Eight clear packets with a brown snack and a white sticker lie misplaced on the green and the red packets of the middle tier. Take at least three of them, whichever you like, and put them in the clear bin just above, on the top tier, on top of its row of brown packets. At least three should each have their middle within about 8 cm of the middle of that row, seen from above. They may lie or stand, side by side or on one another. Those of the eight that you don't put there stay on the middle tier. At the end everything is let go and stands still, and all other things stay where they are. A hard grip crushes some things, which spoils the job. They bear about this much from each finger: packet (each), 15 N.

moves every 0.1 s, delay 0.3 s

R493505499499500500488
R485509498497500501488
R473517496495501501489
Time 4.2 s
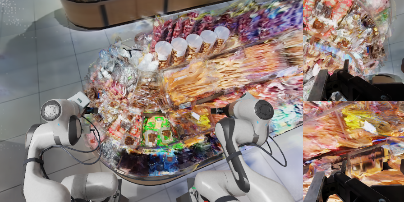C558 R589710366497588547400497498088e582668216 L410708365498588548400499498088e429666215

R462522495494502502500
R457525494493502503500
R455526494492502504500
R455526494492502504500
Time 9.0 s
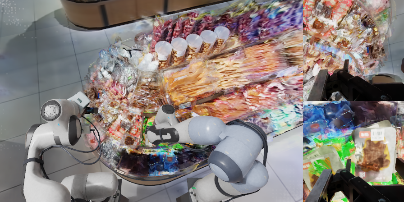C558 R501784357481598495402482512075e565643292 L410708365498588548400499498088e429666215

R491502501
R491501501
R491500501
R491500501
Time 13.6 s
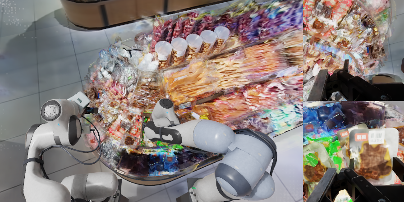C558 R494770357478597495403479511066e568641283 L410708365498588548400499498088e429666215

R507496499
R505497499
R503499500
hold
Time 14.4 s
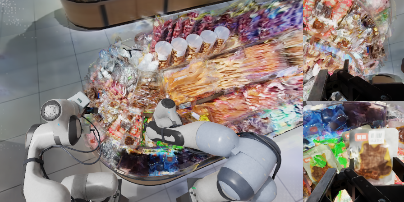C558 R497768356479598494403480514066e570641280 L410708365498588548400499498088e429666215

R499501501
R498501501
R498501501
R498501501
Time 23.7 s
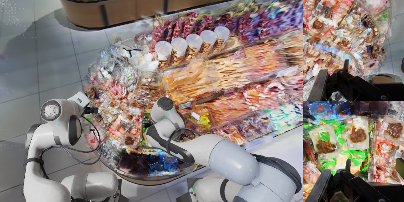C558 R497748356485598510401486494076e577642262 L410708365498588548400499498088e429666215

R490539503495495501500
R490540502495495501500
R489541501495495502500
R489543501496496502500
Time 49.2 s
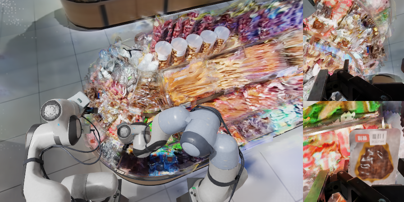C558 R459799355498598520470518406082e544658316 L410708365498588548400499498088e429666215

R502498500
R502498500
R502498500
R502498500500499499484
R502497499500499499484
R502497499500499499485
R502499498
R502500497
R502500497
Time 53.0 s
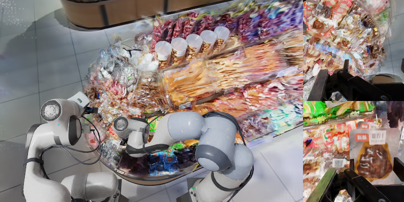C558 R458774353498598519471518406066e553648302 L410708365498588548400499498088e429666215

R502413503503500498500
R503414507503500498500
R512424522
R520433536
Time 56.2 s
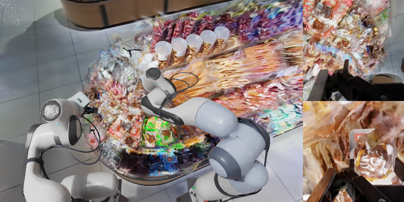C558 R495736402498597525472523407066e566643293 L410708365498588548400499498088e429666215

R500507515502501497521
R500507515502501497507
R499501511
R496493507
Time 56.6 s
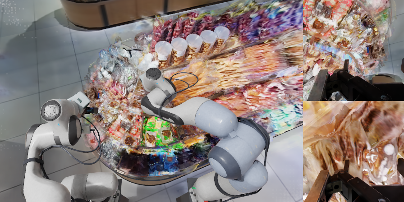C558 R495736402498597526472524407084e566643294 L410708365498588548400499498088e429666215

R495476499
R497462492
R499451480
R501443470
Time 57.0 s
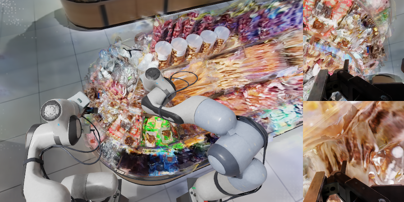C558 R496737405499596527473525407088e566643296 L410708365498588548400499498088e429666215

R501449467
R501459466
R501475473
R501488480497500501500
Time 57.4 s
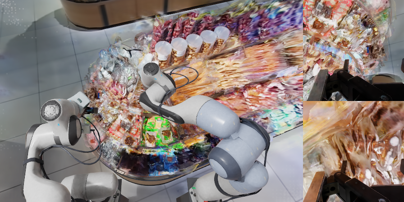C558 R495726404501596529472528408088e567642292 L410708365498588548400499498088e429666215

R500496485496500501500
R500499486496500501500
R500499486496500502500
R499499487496500502500
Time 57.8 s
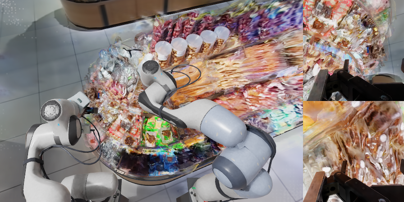C558 R495717400501595530472529408088e568641286 L410708365498588548400499498088e429666215

R500498489
R502497492
R502497494
R502498496
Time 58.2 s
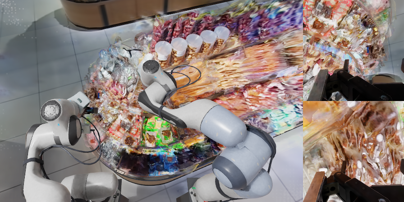C558 R494718398500596527471526408088e568641286 L410708365498588548400499498088e429666215

R502500498
R502501499
R501502500
hold
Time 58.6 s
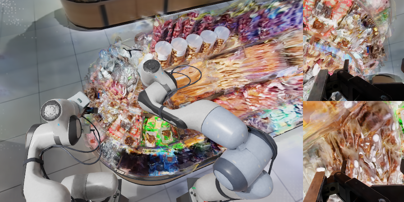C558 R495717397500596526472525407088e568641285 L410708365498588548400499498088e429666215

hold
R499500502
R499500502
R499500502
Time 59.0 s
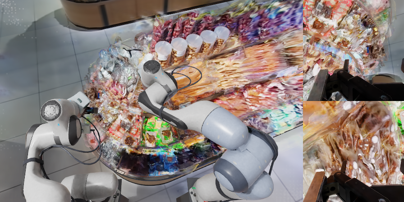C558 R495717396500597526472525407088e568641285 L410708365498588548400499498088e429666215

R498500501
R498500501
R498500501
hold
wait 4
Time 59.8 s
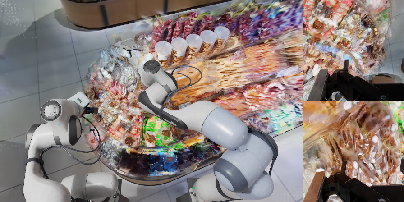C558 R495717396500596526472525407088e569641285 L410708365498588548400499498088e429666215

hold
hold
hold
hold
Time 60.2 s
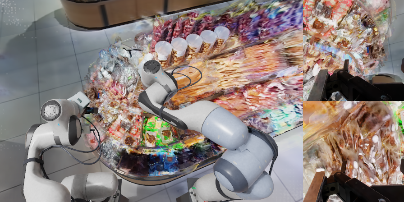C558 R495717396500596527472525407088e569641285 L410708365498588548400499498088e429666215

done
